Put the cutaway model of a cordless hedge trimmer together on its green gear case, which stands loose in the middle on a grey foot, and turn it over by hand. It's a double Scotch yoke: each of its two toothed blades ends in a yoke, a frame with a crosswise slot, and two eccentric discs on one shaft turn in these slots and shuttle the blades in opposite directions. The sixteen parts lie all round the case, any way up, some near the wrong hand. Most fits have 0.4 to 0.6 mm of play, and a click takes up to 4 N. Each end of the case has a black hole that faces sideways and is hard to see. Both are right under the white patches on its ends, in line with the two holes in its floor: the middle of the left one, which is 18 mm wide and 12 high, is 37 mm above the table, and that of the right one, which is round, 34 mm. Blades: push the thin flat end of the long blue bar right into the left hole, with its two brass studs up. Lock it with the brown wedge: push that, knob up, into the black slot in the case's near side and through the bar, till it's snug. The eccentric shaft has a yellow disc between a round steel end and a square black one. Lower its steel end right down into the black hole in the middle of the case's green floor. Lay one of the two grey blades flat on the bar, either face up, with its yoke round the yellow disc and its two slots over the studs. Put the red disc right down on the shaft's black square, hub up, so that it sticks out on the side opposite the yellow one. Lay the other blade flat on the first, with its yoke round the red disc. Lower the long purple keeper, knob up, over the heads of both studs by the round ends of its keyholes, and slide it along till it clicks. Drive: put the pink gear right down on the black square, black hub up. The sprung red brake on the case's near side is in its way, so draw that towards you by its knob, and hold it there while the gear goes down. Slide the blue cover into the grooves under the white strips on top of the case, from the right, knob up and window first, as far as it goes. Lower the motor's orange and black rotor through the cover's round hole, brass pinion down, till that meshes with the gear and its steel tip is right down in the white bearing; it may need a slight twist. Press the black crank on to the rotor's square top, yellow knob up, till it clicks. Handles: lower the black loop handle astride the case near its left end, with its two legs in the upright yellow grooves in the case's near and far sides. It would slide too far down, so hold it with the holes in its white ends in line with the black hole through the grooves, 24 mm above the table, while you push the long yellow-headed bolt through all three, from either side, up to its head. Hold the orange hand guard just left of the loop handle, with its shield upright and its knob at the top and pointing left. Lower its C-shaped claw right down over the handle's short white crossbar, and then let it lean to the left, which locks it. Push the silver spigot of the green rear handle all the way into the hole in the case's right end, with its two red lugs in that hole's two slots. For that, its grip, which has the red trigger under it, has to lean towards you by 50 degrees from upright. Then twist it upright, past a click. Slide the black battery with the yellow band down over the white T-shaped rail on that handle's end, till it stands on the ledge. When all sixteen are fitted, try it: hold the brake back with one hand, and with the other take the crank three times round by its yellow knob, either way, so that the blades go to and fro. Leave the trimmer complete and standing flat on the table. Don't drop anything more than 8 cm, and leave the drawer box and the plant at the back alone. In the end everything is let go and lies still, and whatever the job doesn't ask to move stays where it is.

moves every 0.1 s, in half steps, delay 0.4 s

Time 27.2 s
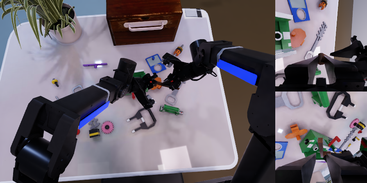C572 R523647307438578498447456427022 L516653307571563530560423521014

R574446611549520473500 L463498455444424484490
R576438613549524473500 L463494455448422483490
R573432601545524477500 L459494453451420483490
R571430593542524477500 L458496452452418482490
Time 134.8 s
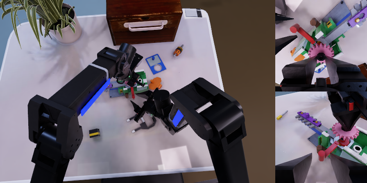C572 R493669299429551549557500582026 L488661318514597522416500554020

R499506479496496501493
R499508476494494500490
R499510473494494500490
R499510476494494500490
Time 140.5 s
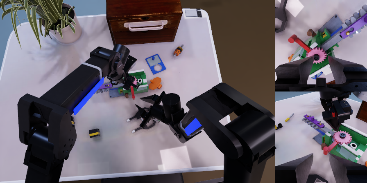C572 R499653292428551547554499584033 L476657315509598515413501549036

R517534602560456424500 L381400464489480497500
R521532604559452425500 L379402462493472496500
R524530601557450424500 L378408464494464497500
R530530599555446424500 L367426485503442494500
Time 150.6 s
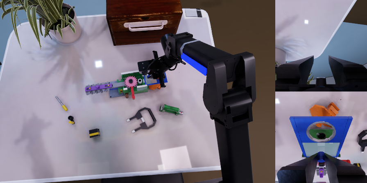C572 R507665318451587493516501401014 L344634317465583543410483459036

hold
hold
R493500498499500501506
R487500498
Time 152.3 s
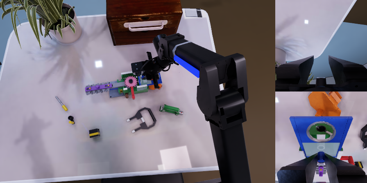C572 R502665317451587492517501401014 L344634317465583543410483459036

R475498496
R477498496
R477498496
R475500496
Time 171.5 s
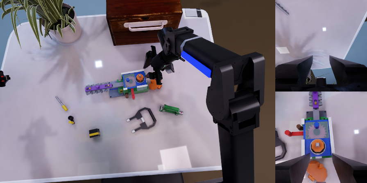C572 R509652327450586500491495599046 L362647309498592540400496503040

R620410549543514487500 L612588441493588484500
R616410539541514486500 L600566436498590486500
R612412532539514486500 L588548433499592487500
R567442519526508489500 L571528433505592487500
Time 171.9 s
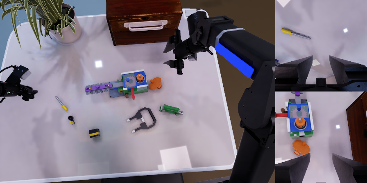C572 R532638338454585525500472596046 L381666302520594527414504550040

R527470511513502493500 L563518430506592486500
R497488503504496499500 L557508430508592482500
R499490501 L557502430509592480500
R499490501 L563516435508578479500
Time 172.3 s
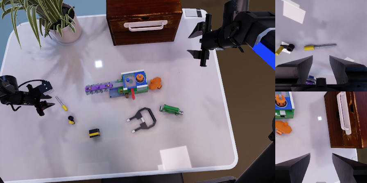C572 R552624344464581547506452588046 L396676292536593510454508588040

R500488503 L564532442506564480500
R500488503 L546526462502536484500
R500490503 L525510480499516490500
R500490503 L510498493500502494500
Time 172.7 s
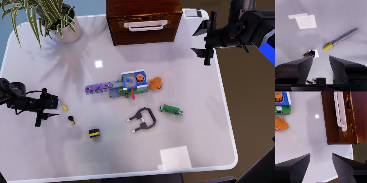C572 R552624344465581546505452588046 L404677281544590495507503600040

R500494503 L509496492
R500496503 L510496490496498496500
L509494492496500496500
L507494493496500496500
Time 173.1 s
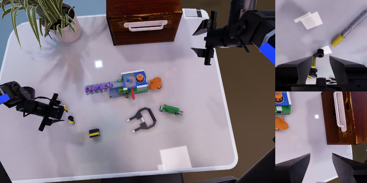C572 R552623344464581547505452587046 L408681277547588489523500597040

L504496496
L503498497
hold
hold
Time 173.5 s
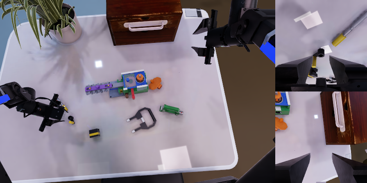C572 R552622344464581547505451587046 L409681276548587488523501597040

L507510499
L511518498
L514522498
L510518496
L507516499
L507518499
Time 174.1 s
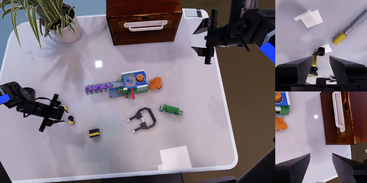C572 R552622344464581547505451587046 L410681276549587488523500597040

L510520499
L511520498
L509516497
L504512499
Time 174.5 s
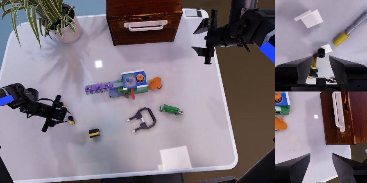C572 R552622344464581547505451587046 L412684276549587488524500597040

L503508500
L503506500
L501506501
L503506500
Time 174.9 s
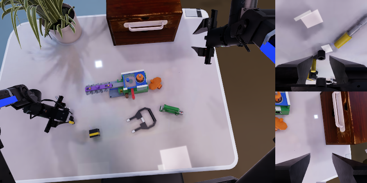C572 R552622344464581547505451587046 L413686275549587488524500597040

L501504501
hold
L500500500
hold
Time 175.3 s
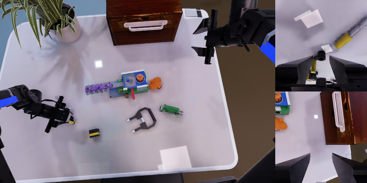C572 R552622344464581547505451587046 L413686275549586488523501597040

hold
L500500500500500500469
L500500500500500500469
L500480500500500500481
L499460499500500500490
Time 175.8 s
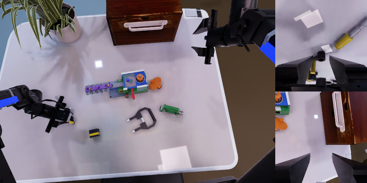C572 R552622344464581547505451587046 L413686275549587488523500597040

L519444529495488510490
L538438558492478521490
L567440585491464528490
L583442600493454531490
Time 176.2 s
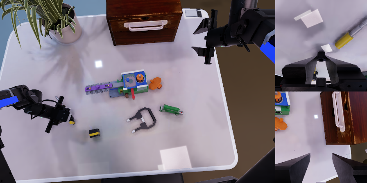C572 R552622344464581547505451587046 L413685275549586488523501597020

L592440600499446528490
L592438595505444526490
L601438589511444517490
L609442587514444512490
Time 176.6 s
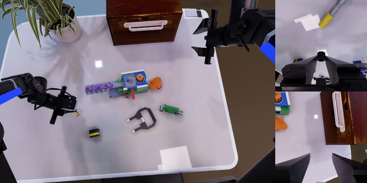C572 R552622344464581547505451587046 L423675286539591491509506599020

L618450579515442505490
L625456574517444501490
L631456566517444492490
L633454562520446486490
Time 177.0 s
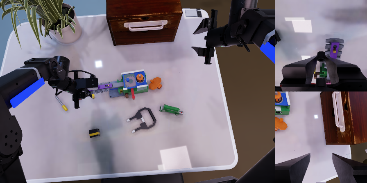C572 R552622344464581547505451587046 L445663304526596505474502597020

L634452549519448482490
L637446547520448478490
L626444538519454477490
L614442533518458475490
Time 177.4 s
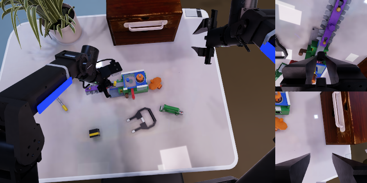C572 R552622344464581547505451587046 L470658313524595519445497584020

L570472528513470482490
L537500525510480488490
L509508524509488495490
L499504520507494499490
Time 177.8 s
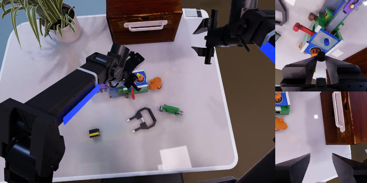C572 R552622344464581547505451587046 L495651317528590533425499566020

L498492518508496500490
L499490517508498500490
L499490517508498500490
L498490516507498499490
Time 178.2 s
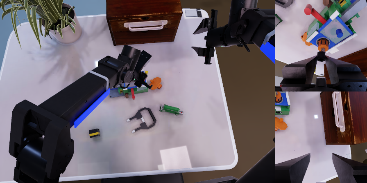C572 R552622344464581547505451587046 L499652318530588537420502560020

L500492511506498500490
L501494507
L500496506
L500496503
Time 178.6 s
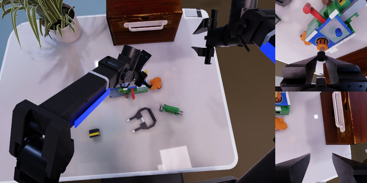C572 R552622344464581547505451587046 L500652319530587539420501560020

L501496501
hold
L501500501
L501500501501500499490
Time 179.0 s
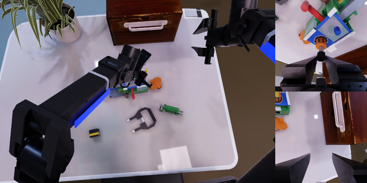C572 R552622344464581547505451587046 L499651320529587540419500559020

L501504501
L500508500
L500510497
L500512497
L500514497
L499518496
L499520496
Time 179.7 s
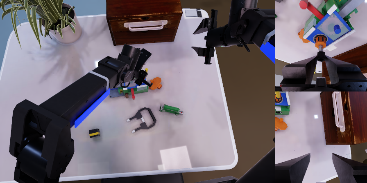C572 R552622344464581547505451587046 L500651320530586541419499559020

L499518496
L500516494
L500512494
L500512494
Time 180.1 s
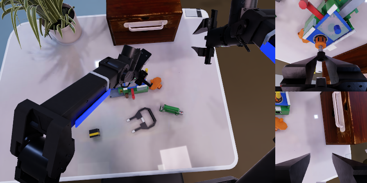C572 R552622344464581547505451587046 L500652321530586542419499559020

L497512494
L497512494
L499512493
L497510494
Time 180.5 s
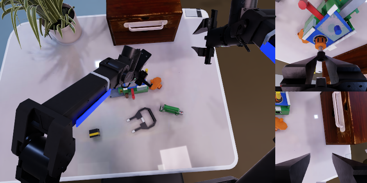C572 R552622344464581547505451587046 L500653321530586542419499559020

L497510494
L499510493
L497510494
L497508494
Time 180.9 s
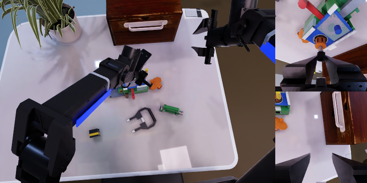C572 R552622344464581547505451587046 L500652321530585542419499559020

L500500500500500500490
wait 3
L499502496
L497504494499500501490
L497506494496488501490
L497506494496476501490
L493506496496466501490
L493506496497464503490
L493506496499462501490
L493506496499462501490
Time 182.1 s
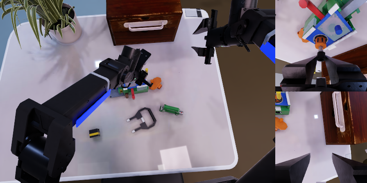C572 R552622344464581547505451587046 L500652321529585543416501554020

L495506494497462500490
L495506494496462501490
L494506497497462500490
L494506497497462500490
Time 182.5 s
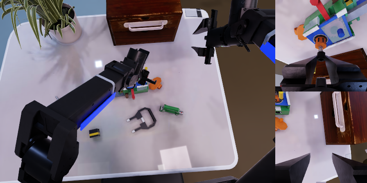C572 R552622344464581547505451587046 L500652321518585549406500535020

L493506496497462500490
L493506496497462500490
L495506494497462500490
L495508494497462500490
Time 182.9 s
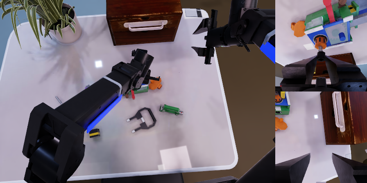C572 R552622344464581547505451587046 L499652321507585552401500513020

L495510494497476500490
L495512494497488500490
L497516494
L499522496
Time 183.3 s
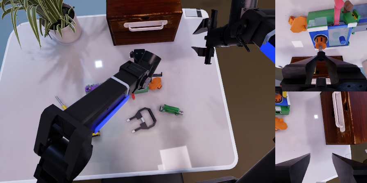C572 R552622344464581547505451587046 L499652321497585552400500493020

L497526494
L499530493
L499536487492502500490
L496540481489502502490
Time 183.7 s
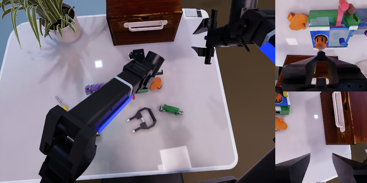C572 R552622344464581547505451587046 L499652321492585553401501485020

L500500500500500500490
L500500500
L497506497
L499506496
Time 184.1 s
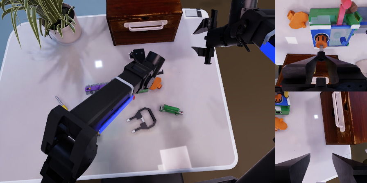C572 R552622344464581547505451587046 L499652322492584554401501484020

L497502494496500501490
L496498490493502501490
L496494487490502501490
L496490484489502500490
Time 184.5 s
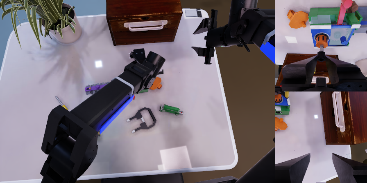C572 R552622344464581547505451587046 L499652322492583555401501484020

L496490487492502500490
L499490493
L499490499
L499488501
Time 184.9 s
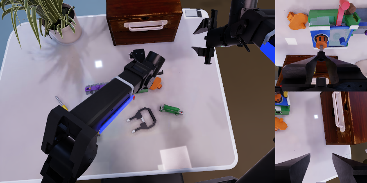C572 R552622344464581547505451587046 L499653321492585552401500485020

L499488501
L499488501
L499488501
L499490501
L500492503
L500494506
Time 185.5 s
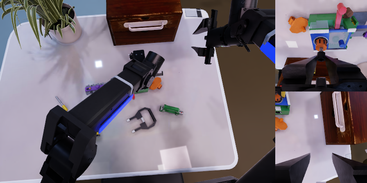C572 R552622344464581547505451587046 L499653319493587549401500486020

L501494507
L503494506
L503494506
L500496506
